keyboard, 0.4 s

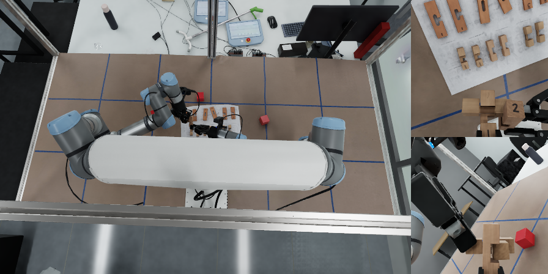R -85 1387 507, -91 22 36, 39 76 52, 18. L -132 1350 533, 18 92 -35, 93 -28 -26, 18. Camera 1635, -1 95 30, 100 1 0

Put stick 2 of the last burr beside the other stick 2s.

R> d10 r6 s4 x18 L> x18
